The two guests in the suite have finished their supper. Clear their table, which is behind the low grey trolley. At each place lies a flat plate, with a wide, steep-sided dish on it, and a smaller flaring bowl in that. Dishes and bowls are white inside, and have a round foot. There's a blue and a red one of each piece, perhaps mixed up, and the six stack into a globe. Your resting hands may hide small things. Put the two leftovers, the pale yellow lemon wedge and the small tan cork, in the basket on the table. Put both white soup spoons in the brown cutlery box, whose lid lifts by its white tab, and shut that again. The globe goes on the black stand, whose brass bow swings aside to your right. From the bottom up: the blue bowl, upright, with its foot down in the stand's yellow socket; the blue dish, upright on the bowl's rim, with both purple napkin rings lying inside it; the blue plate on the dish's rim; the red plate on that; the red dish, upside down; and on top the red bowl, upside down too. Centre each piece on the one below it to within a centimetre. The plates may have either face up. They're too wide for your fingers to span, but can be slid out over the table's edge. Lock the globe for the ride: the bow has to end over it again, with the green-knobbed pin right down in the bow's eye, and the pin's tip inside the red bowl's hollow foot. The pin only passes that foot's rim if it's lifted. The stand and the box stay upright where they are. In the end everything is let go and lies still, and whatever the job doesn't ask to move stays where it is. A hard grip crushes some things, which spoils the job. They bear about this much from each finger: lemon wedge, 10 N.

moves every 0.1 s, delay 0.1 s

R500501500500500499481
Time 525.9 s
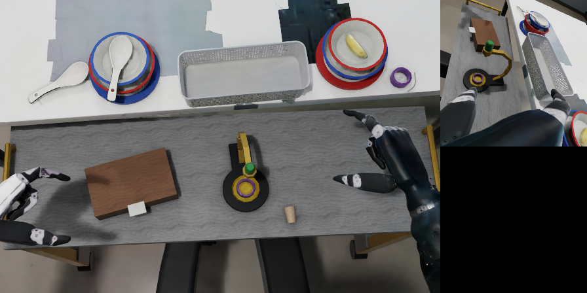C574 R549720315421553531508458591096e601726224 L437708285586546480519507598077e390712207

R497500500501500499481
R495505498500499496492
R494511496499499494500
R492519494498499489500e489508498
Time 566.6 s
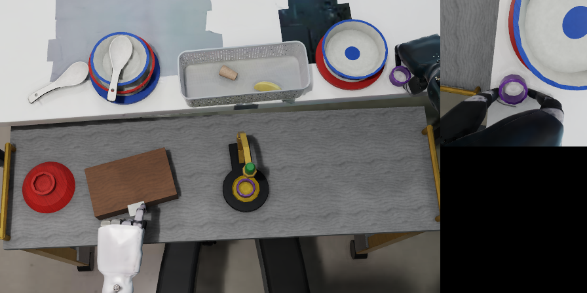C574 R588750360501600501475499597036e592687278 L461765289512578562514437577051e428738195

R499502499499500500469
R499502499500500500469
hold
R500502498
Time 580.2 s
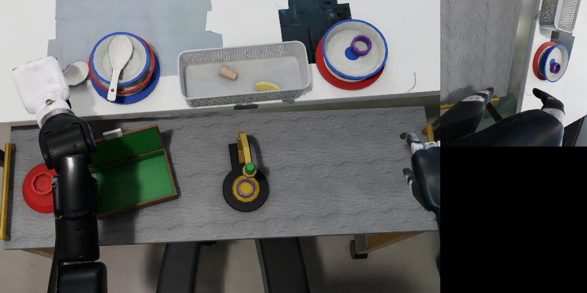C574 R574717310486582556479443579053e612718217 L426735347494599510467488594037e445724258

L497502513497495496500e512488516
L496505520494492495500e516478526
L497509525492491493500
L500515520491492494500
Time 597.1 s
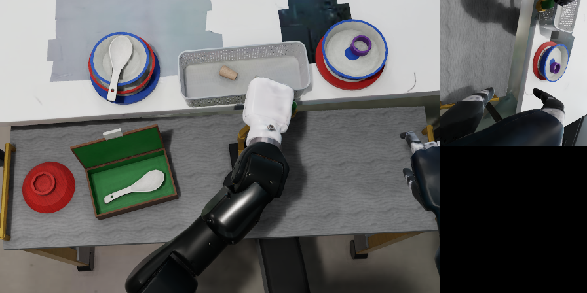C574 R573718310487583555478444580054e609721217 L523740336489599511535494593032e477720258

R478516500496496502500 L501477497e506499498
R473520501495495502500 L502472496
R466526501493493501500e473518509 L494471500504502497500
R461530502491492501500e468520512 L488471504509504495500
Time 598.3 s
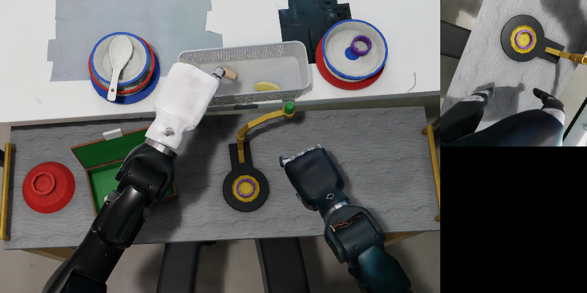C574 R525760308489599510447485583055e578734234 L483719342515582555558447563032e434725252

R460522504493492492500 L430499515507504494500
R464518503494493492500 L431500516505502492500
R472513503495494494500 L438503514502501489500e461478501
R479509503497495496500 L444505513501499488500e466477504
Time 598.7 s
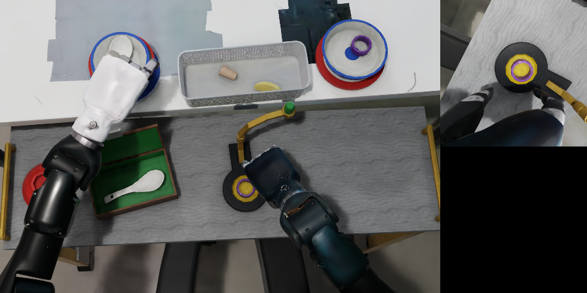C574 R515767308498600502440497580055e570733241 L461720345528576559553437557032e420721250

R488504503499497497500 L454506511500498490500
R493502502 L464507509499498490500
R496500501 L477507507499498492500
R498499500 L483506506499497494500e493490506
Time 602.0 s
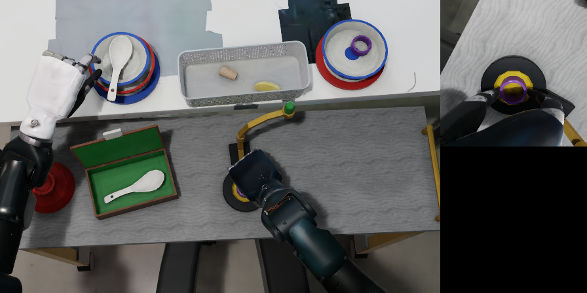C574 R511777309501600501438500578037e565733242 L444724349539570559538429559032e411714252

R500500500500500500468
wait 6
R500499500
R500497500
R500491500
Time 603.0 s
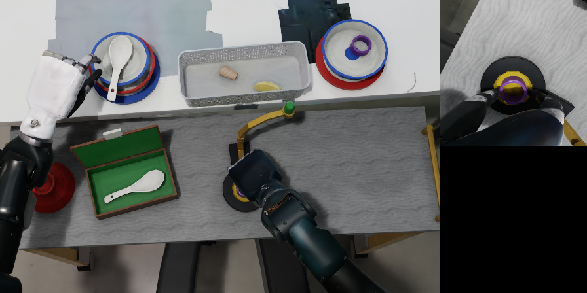C574 R511777309501600501438500578036e565733242 L444724349539570559538429559032e411714252

R500485500
R502474501503499502490
R505467502505499503490
R514458505510498504490
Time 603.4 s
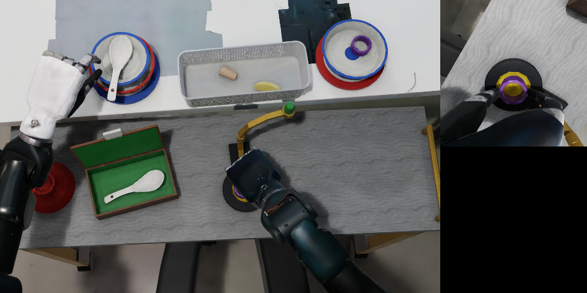C574 R511765309497600505436494577036e569733242 L444724349539570559538429559032e411714252

R520453505513497505490
R529447510516496503490
R534446513516497501490
R538446521516498497490
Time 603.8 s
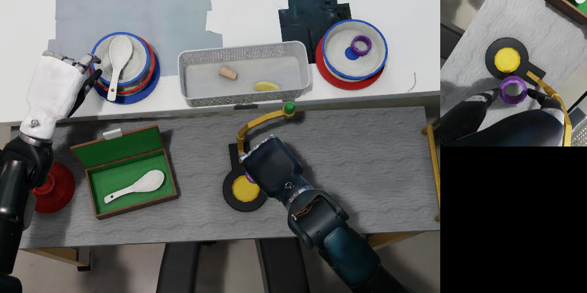C574 R521746313492597524434477571036e579729244 L444724349539570559538429559032e411714252

R540448527515498494490
R542452536513500492490
R545457542511503491490
R544466549506507493490
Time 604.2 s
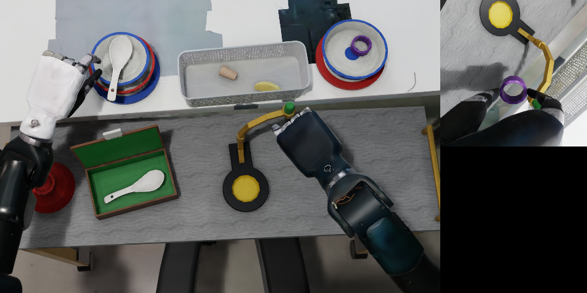C574 R534731324499593537432472568036e588722251 L444724349539570559538429559032e411714252

R544473553502510495490e516465533
R540483558497514499490e506466536
R539489562494518503490
R531498559490520507490
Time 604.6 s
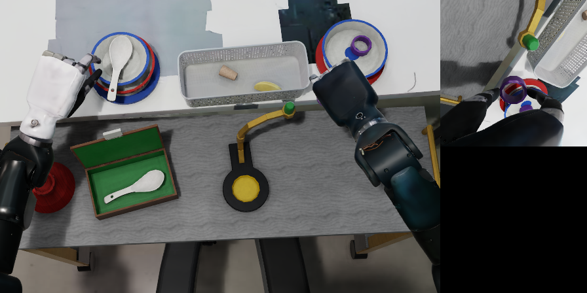C574 R551728345509595531445479581036e589711263 L444724349539570559538429559032e411714252

R522503556487520510490
R508506546485518509490
R501504538484517508490
R495506527488512506490
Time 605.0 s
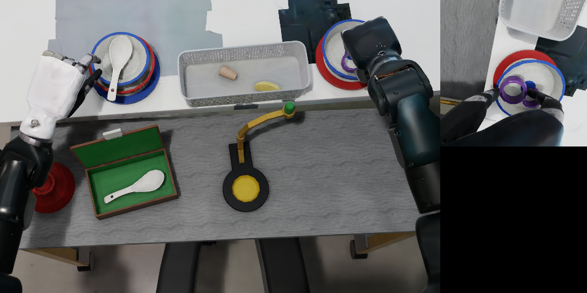C574 R560734362505600507471495596036e580700276 L444724349539570559538429559032e411714252

R493508519493508504490
R492513510497503503490
R494518504
R496515501
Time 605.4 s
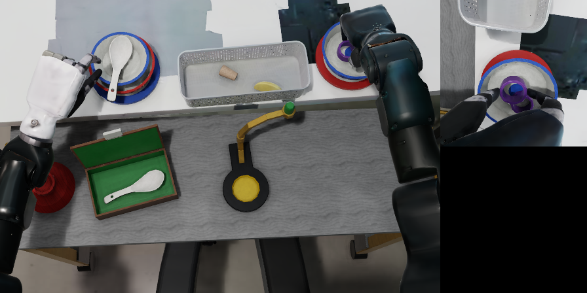C574 R558738368501600501479499598036e571693282 L444724349539570559538429559032e411714252

R497511499
R498505500
R499502500
hold
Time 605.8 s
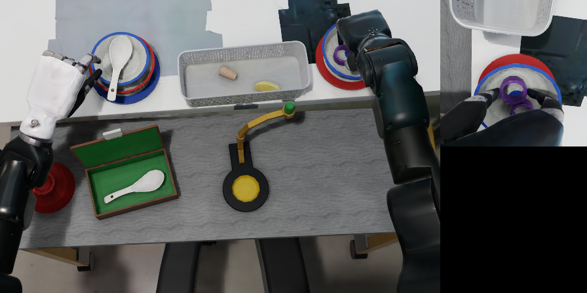C574 R558741367500600500479500598036e570693283 L444724349539570559538429559032e411714252

R499499501
R499498501500500499514
R499497500500500499514
R499498500500500500517
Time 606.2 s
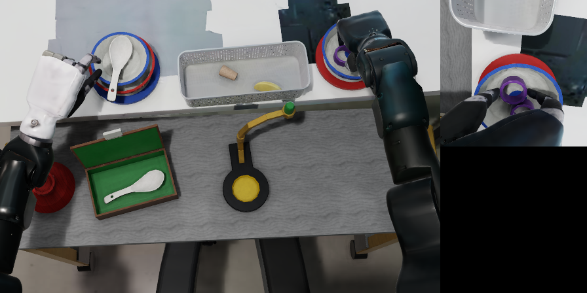C574 R558741367501600500479500598038e570693283 L444724349539570559538429559032e411714252

R500499500500500500508
R501500500500500500505
hold
hold
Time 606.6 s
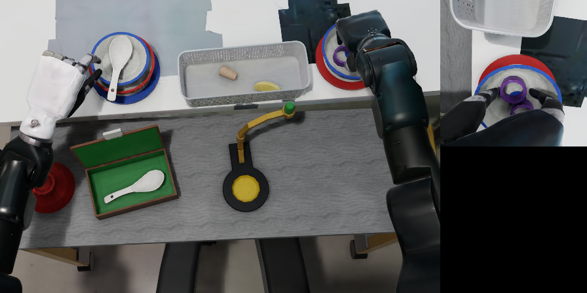C574 R557741367501600500478500598043e570693283 L443725349539570559538429559032e411713253

hold
R500498500 L500501500
R500497500 L500503500
R500491500 L500508501501502500500
R500487499 L500513501501503500500e502491511
R501481499502500500500 L502519504e506491515
R504477499503499500500 L505521506
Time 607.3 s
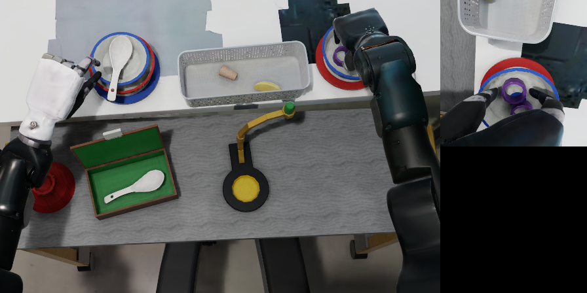C574 R556736367501600500477500597043e572694281 L443729349541570559540429557032e413712255

R512482491508495502496 L504517507
R520491482511491503500 L508514506
R530502472509492502489 L506508504
R535506470507494502490 L504505502
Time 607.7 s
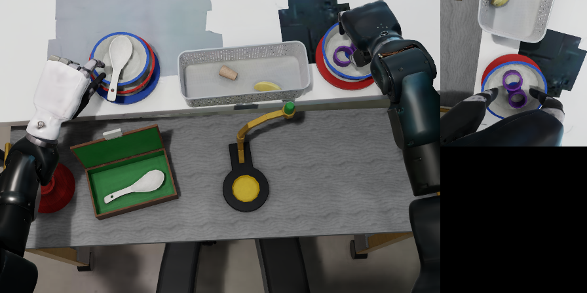C574 R559729363496599513467486593040e582699276 L444735352540570559539428558032e417711260

R528505476505495501500 L503502500
R523504481503497501500e530505478 L502502500e500495505
R514503488e522499486 L502503500500501500492e501495505
R511501494 L502504500500501502492
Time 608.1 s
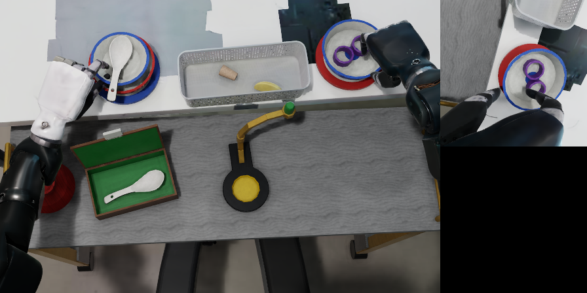C574 R567729356492598518462480590035e593703268 L445735352542569559539428557030e419710262

R507500498 L500505500500501501486
R502499500 L501506499500501500489
L501506500500500500489
L504506500500501500494
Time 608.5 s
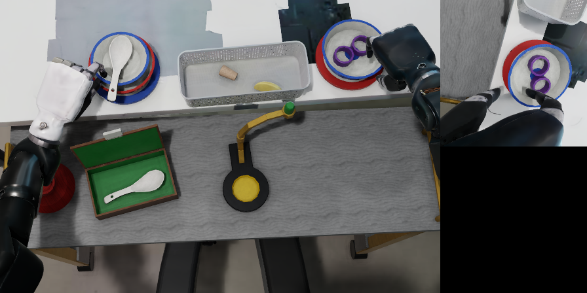C574 R568729355493598518462480591035e595703266 L444738352540570559540429558011e420708264

L504505500
Re506495499 L503504500
Re507495499 L503504500500501501493
R503499500 L503504499499501501493
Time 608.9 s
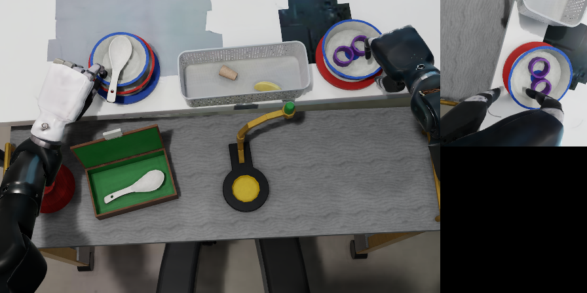C574 R568731355493598517462481591035e596702266 L444739352540570559540429558004e421708265

R501498501 L503502499
L503501499
L503497499
L502493499
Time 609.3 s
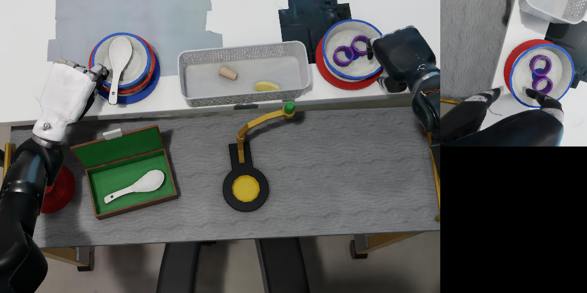C574 R569730355493598518463481591035e596702266 L446738352541570558541429557003e420707265

L499485499
L498480500
L498480500
Re505496499 L499482499
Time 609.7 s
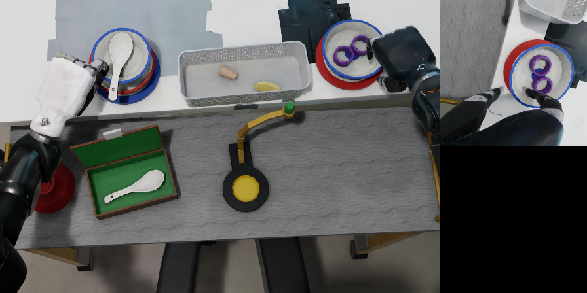C574 R568730355492598518463481591035e597702266 L445732352541571558541429557003e414704263

Re505496499 L500488499
R502499500 L500493500
L500498500
hold
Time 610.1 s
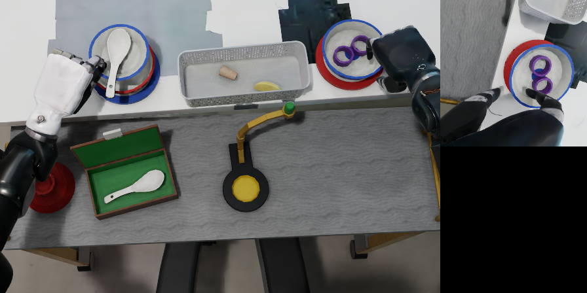C574 R568730355492598518463480591035e597701266 L445729352541571558541429557003e411702262

hold
hold
hold
hold
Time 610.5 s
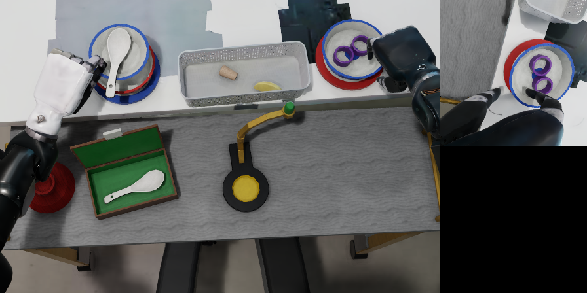C574 R569730355493598518463481591035e598701266 L445729352541570558541429557003e410702262

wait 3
L500499499
L501499498
L502497492
L503497487
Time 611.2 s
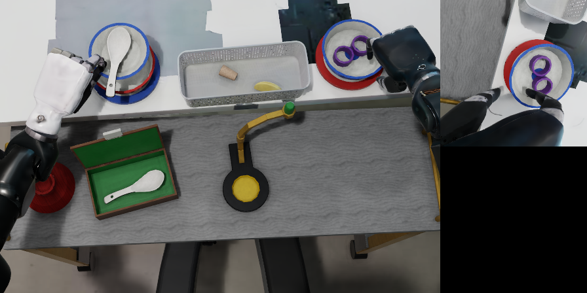C574 R568730355492598518463481591035e598701266 L446727350541570558541429557003e407701260

L507495478498501501500
L510494472497501501500
L517493463498502501500
L522495459497502502500
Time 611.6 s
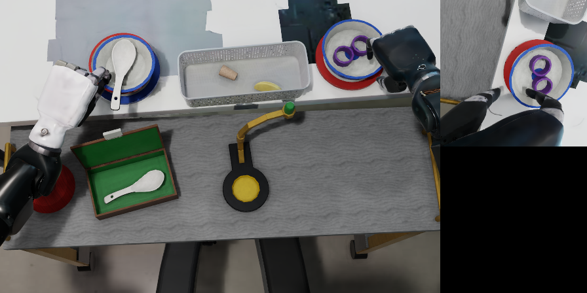C574 R568730355492598518463480591035e598701266 L450725341540572557542431559003e401701254

L528498456496502502500
L532500455497502502500
L536504456497503502500
L537508457496503502500
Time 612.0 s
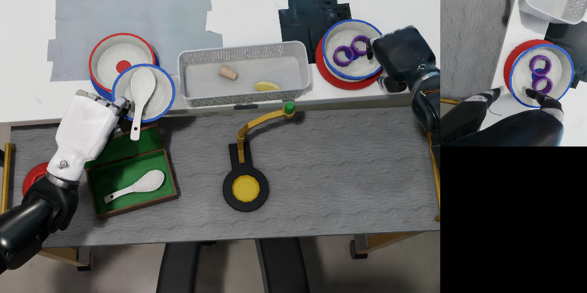C574 R568730355492598518463480591035e598701266 L462724326538576553544435561003e397703247

L538511460496502501500e510528483
L540513462497502501500e516535482
L541519465496501500500
L541522468496501501500
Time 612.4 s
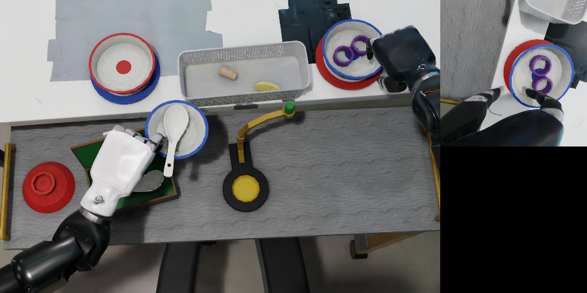C574 R568730355492598518463480591035e598701266 L478731311535580548548440564003e403715240

L541525471496502501500
L540528473496501500500
L537533479496501501500e536535478
L536537483496501501500
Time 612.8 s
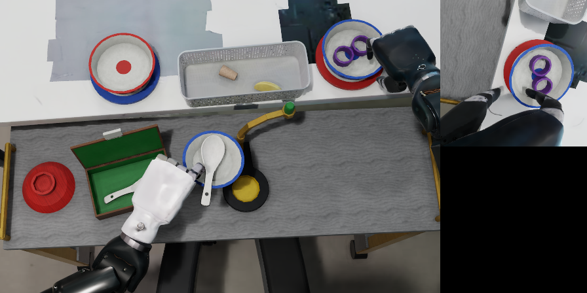C574 R568730355492598518463480591035e598701266 L491740303534582545550443565003e413726235

L532541487496501501500
L530541490496501502500
L522537493e532520480
L516532495e529518477
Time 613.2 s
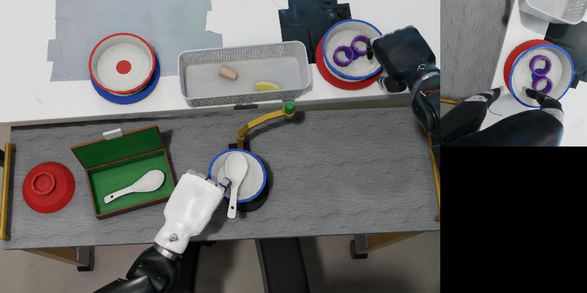C574 R568730355492598518463480591035e598701266 L502756300532586540553449567003e425734231

L506526497
L502521498
L502510499
L503505499e511506487
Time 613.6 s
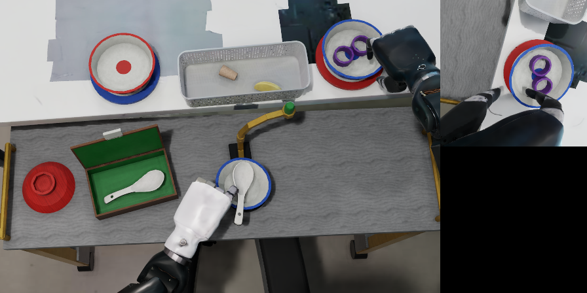C574 R568730355492598518463480591035e598701266 L502764300531586540552449569003e431738225

L503500499e510506487
L502501498
L501501498
L502500498
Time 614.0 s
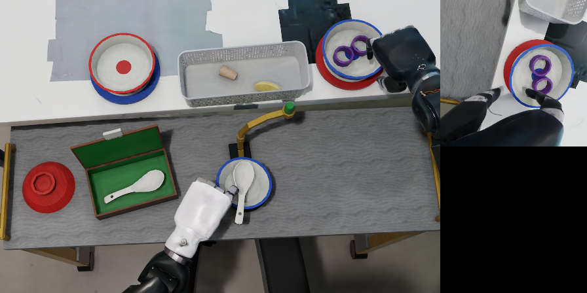C574 R568730355492598518463480591035e598701266 L502764300532585541551448568003e434739223

L503500498
L502500499
hold
hold
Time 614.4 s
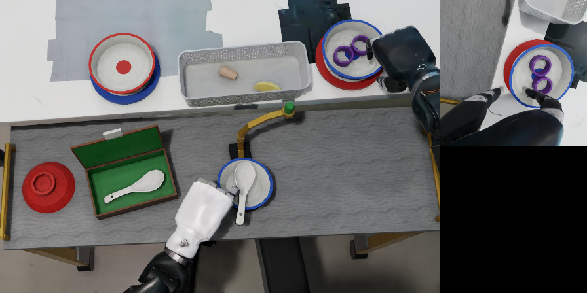C574 R568730355492598518463480591034e598701266 L503764300533585541552448568003e434739223

hold
L501501500
L501503500
L501506500
L501509500e509504493
L503508502e512504494
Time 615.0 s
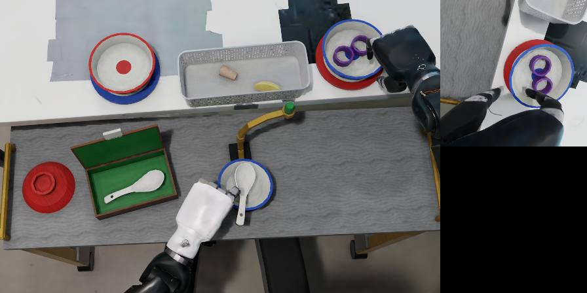C574 R568730355492598518463480591034e598701266 L504767300532586540553449568003e436739223

L504507503
L504503505
L505501507501500498500
L502503504504500496500
